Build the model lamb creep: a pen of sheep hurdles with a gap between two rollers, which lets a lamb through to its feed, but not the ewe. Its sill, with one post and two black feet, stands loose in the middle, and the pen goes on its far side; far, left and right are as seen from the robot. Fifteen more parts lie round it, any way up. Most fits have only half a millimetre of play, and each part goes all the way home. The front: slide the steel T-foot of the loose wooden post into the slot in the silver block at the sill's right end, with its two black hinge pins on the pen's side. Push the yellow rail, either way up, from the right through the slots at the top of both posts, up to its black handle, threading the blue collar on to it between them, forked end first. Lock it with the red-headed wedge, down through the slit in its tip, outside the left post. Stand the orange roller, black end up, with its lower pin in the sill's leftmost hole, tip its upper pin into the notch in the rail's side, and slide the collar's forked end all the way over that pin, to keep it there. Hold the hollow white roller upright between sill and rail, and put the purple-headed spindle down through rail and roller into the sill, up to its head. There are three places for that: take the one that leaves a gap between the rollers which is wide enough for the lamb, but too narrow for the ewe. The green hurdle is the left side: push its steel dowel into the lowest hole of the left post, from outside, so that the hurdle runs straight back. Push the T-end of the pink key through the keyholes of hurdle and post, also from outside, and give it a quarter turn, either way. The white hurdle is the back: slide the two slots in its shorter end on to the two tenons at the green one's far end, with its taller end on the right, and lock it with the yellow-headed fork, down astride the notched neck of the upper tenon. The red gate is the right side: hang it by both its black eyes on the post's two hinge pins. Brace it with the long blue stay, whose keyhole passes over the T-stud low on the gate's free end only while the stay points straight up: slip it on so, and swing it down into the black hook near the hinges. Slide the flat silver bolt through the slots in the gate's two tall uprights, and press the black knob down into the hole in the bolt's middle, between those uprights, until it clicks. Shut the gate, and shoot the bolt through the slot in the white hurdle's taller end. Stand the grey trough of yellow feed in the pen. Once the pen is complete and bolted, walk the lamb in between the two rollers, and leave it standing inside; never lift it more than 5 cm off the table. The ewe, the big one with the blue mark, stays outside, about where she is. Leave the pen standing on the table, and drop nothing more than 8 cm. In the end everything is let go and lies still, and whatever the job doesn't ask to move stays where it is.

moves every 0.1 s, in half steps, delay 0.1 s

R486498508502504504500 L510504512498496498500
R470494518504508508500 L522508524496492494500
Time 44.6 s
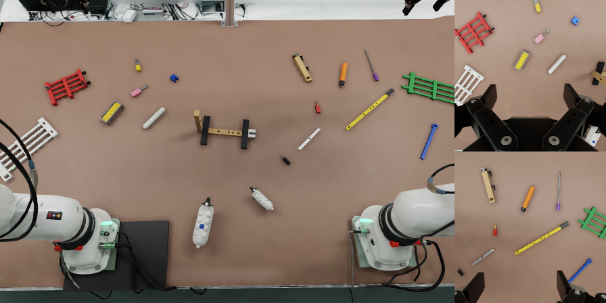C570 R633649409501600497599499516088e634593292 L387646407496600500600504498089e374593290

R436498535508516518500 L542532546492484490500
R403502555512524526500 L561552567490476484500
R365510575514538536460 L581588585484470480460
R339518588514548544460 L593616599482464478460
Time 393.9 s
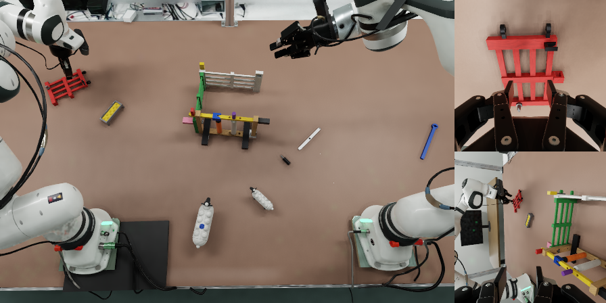C570 R530669392413549494549587503041e626593293 L323746428472594480548496413048e350628335

R364506493478470498500 L492536512
R380512505480476500500 L494524516
R400516513482482500500 L494516516
R434514519486490500500 L494514518506498502500
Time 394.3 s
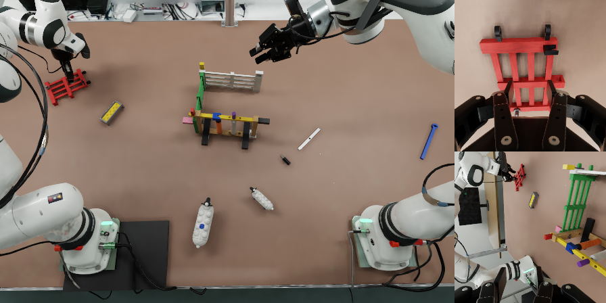C570 R514669387416549478549587504041e623596300 L322750427472594479548495413048e350630336

R460510520490496500500 L494512516
R474504520492498500500 L494512512
R480502516 L496508508
R482502514 L496502508
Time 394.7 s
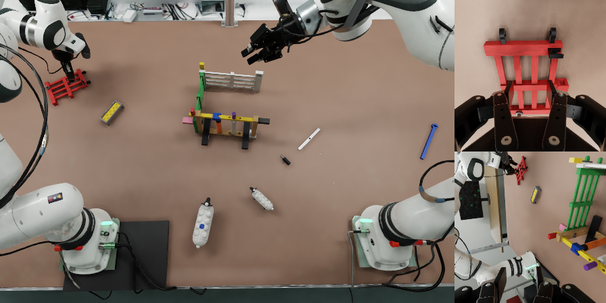C570 R510670388416547474548588504041e621599306 L322752429473594481549496413048e349630336

R484504514 L496498506
R484506514 L496496504
R486506510 L496496502
R490504506 L496498500
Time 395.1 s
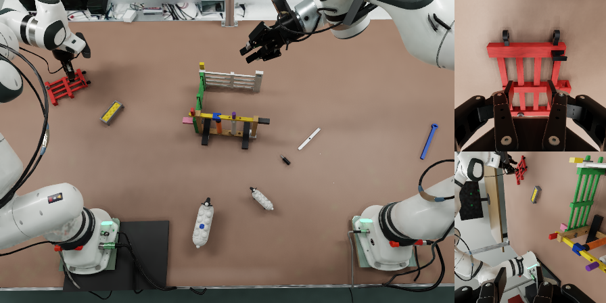C570 R508670389416547473549587502041e621600308 L322752430473594481550497413048e349631337

R496502502
hold
R504496498
R506496498
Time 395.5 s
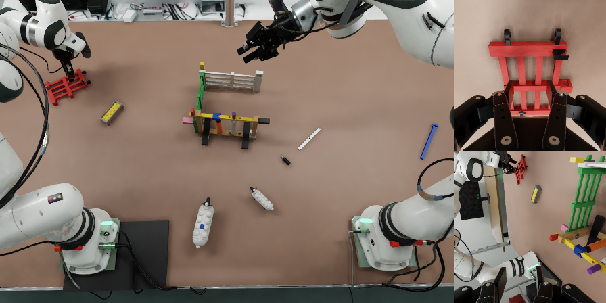C570 R507670390416547472548587501041e620601310 L321752430472594482549498413048e349631337

R506498496
R504498496
R504498496
R504498496
R504498496
R504498496
R502500496
R502502496
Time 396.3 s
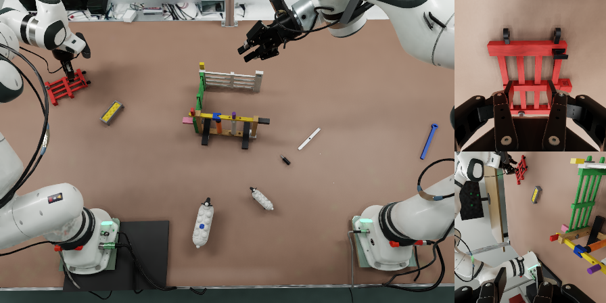C570 R507670390416547472548587501041e620601310 L321752430472594481549497413048e349631337

R502504496
R502504496
R502504496
hold
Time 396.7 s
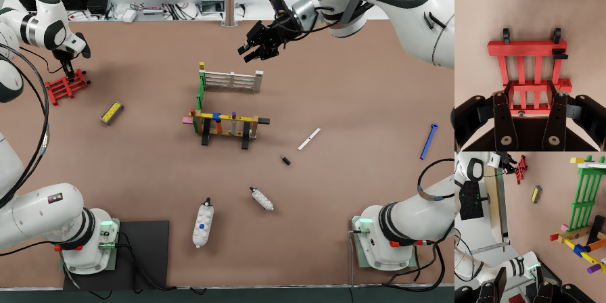C570 R507670390416547472549587501041e620601309 L321752430472594481549497413048e349631337

hold
hold
hold
hold
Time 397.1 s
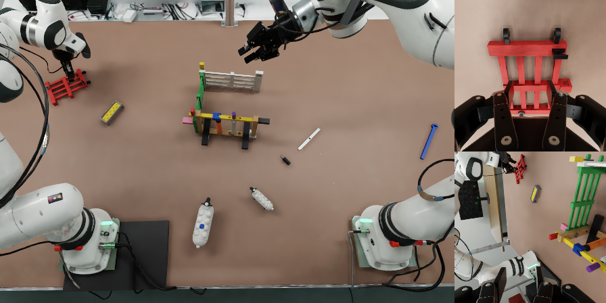C570 R508670389416547472549587501041e620600309 L321752430472594481549497413048e349631337

hold
L500510498
L498522496
L496532496
L494540496
L492538500
L494534504
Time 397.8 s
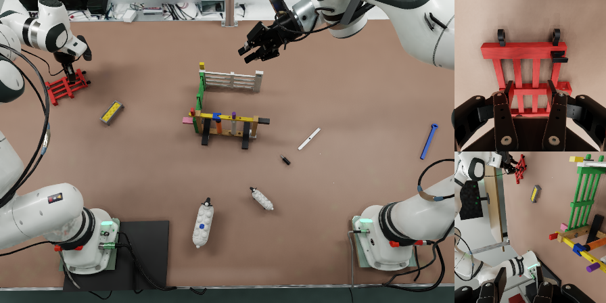C570 R508670389416547472549587501041e620600309 L321755428472594480550496413048e349633337

L494522506
L496514508
L496508508
L496506508
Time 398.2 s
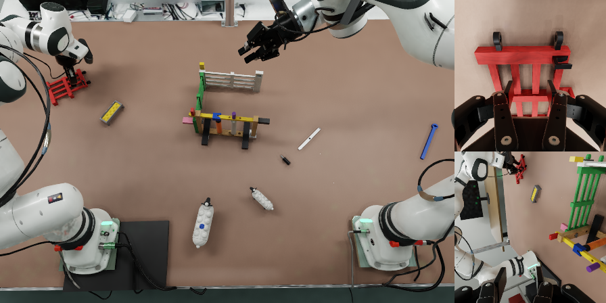C570 R508670389416547472549587501041e620600309 L321759428472594479550496413048e349634338

L496506508
L498508508
L498508508
L498508504
L498506504
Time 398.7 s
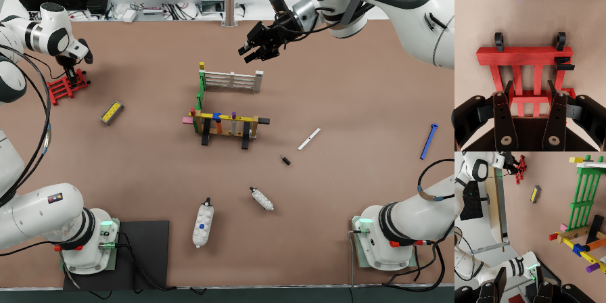C570 R508670389416547472549587501041e620600309 L320759428472594480549496413048e348635338

L498506504
L498506504
L498506504
L498506504
L498504504
L500502502500500500460
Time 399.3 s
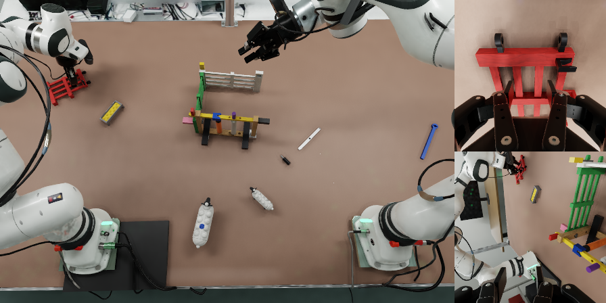C570 R508670389416547472549587501041e620600309 L320760428472594480549497413048e348635338

L500500502500500500460
L500500502500500500460
L500500500500500500463
L500500500500500500463
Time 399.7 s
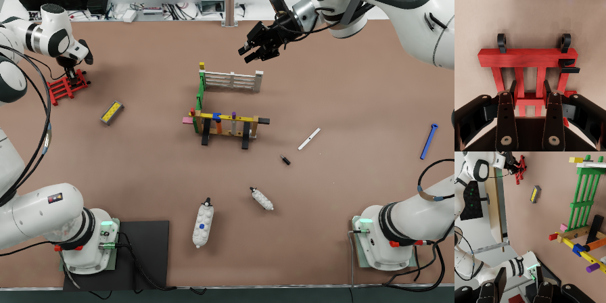C570 R508670389416547472549587501041e620600309 L320760429472594481549497413037e348635339

L500500500500500500464
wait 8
L502482500
L504464500
L528436492500496498490
L554410483500492496490
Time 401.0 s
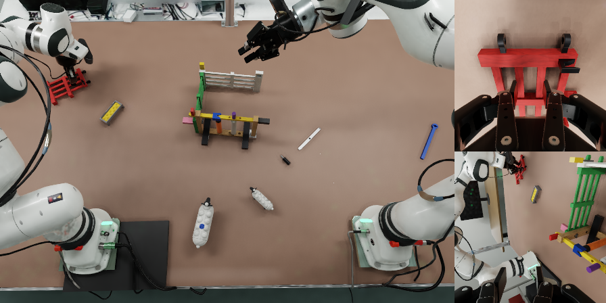C570 R508670389416547472549587501041e620600309 L320759430471594481549498413037e349635338

L606392461498484490490
L651384441496478484490
L681384424496472482490
L691386414494468480490
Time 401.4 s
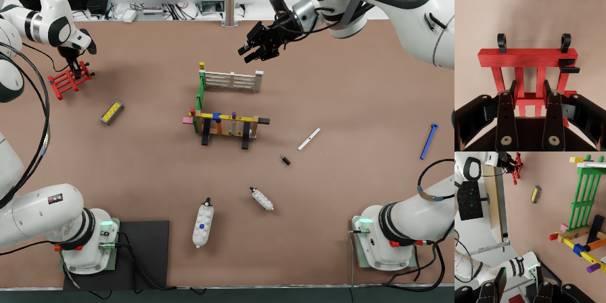C570 R508670389416547472549587501041e620600309 L333747430476595481556497417037e352628335

L691390410494464480490
L687392408492462478490
L683392410492462478490
L679392412492462478490
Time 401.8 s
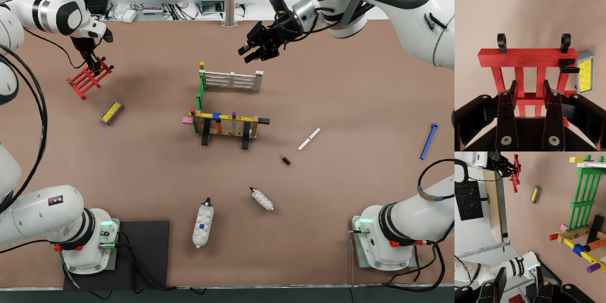C570 R508670389416547472549587501041e620600309 L362732423490597477569491428037e359617329

L679392414490462478490
L679392416488460478490
L679392416488460478490
L679394418486460480490
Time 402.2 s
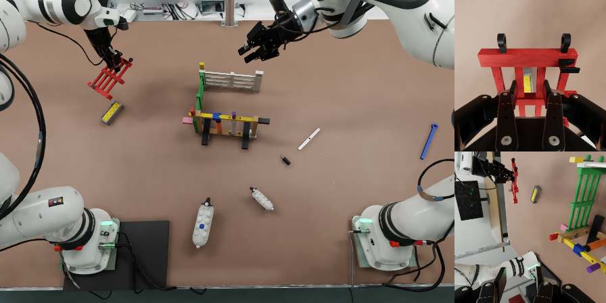C570 R508670389416547472549587501041e620600309 L390718415505596474580480444037e365610322

L679396418484460480490
L679398418484462480490
L679402420482462480490
L679404420482462480490
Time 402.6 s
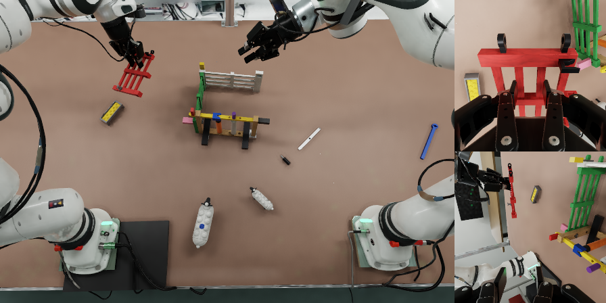C570 R508670389416547472549587501041e620600309 L417703407521593471587469463037e371605316

L681412420480464480490
L683418420480464482490
L671434426480468484490
L659448434482472484490
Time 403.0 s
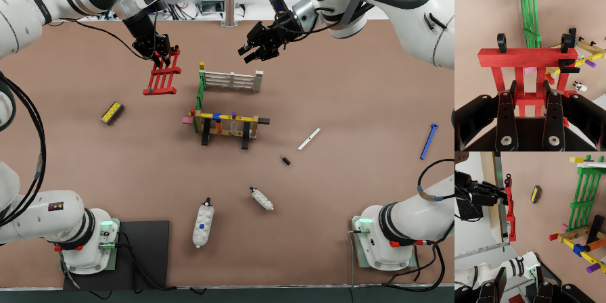C570 R508670389416547472549587501041e620600309 L445691398535588468589459482037e375603313

L635466445486476486490
L614480453488480488490
L592496461490484490490
L576508465490486490490
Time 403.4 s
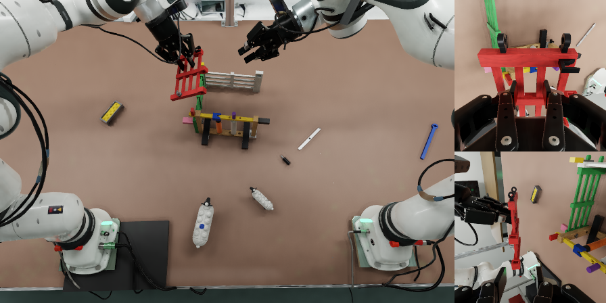C570 R508670389416547472549587501041e620600309 L466687392543585468588454495037e379602312

L554518473492490492490
L534526478492494492490
L520518482494496494490
L514508484494496494490
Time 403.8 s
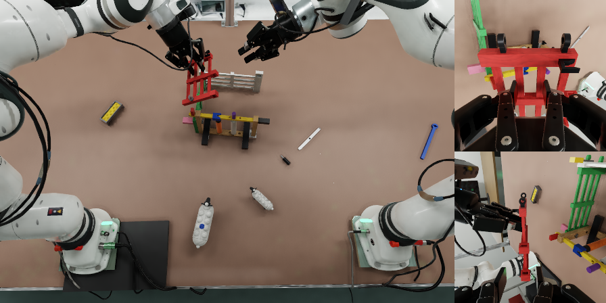C570 R508670389416547472549587501041e620600309 L473690390545583468588452499037e381603312

L512498486496498494490
L512492484496498494490
L512490484496498494490
L512490484496498494490
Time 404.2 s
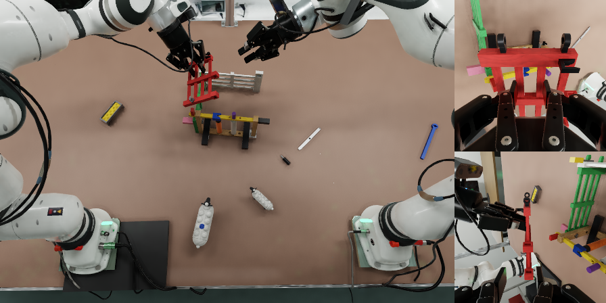C570 R508670389416547472549587501041e620600309 L473691390545583468588452500037e381603313

L508492486
L502494488
L498496492
L494498496
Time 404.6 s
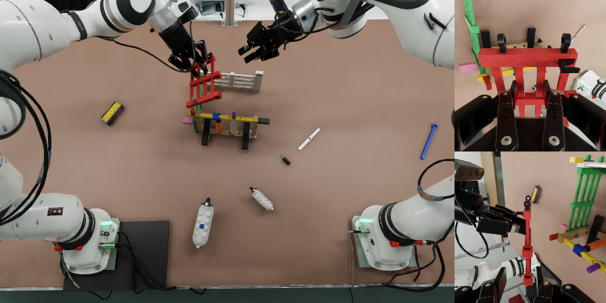C570 R508670389416547472549587501041e620600309 L475691389548581466587450502037e381603313

L494498498
L494496498
L496496498
hold
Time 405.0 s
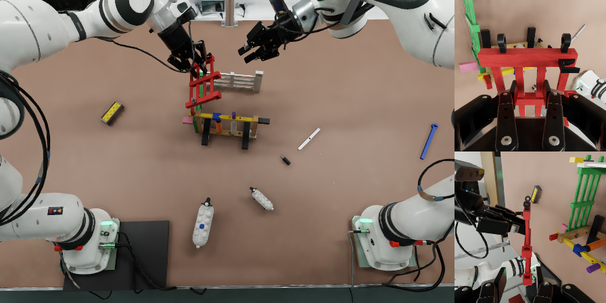C570 R508670389416547472549587501041e620600309 L474691388548581466587450502037e381603313

hold
hold
hold
hold
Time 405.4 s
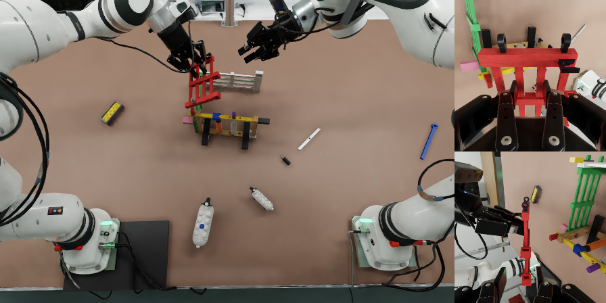C570 R508670389416547472549587501041e620600309 L474690388547582467587450502037e381603312

hold
R490502496
R478504490
R458520482
R442536475
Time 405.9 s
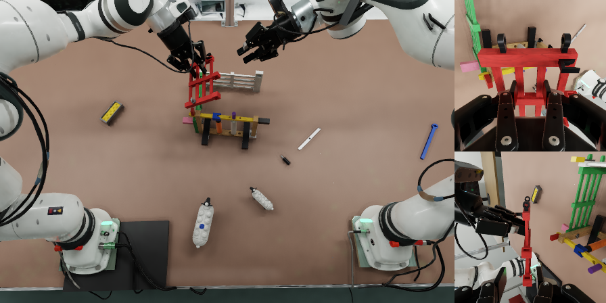C570 R506670389416547472548587501041e620601309 L474690388548581467587450501037e381603312

R434546471
R432550471
R444542477
R456530484
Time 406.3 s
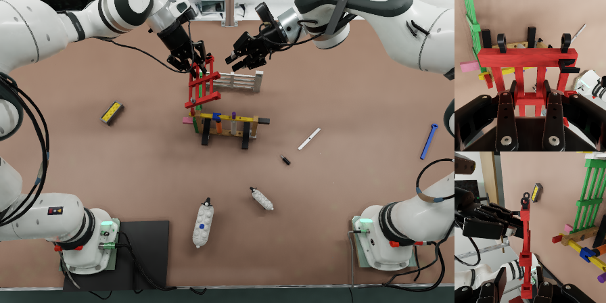C570 R497676385416547472549587501041e617602311 L474690388548581467587450501037e381603312

R474514494
R486504500
R492496504
R494496504
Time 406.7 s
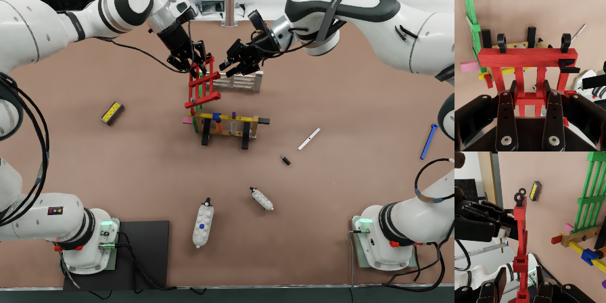C570 R493680383416547472549587501041e615604312 L474690388548581467587450501037e381603312

R494496504
R494496504
R494498504
R496500502
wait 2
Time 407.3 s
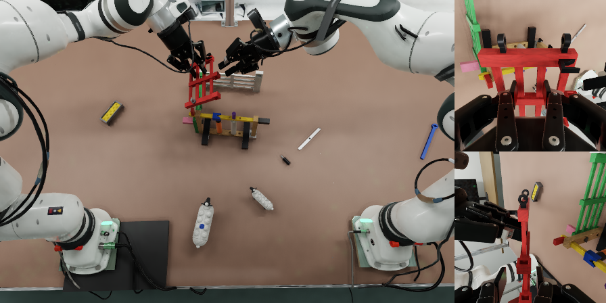C570 R492679383416547472549587501041e615604312 L474690388548581467587450501037e381603312

hold
hold
hold
hold
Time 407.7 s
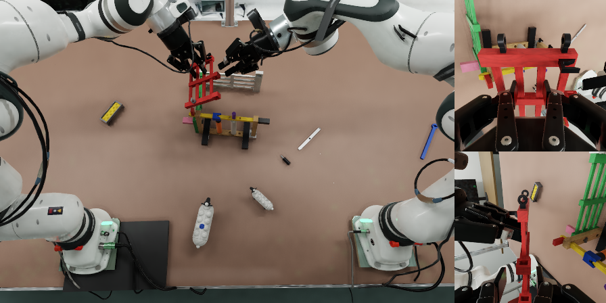C570 R492679383416547472549587501041e614604313 L474690388548581467587450502037e380603312

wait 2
R492504496500502500500
R482510494
R474516492
R470522490
R472520492
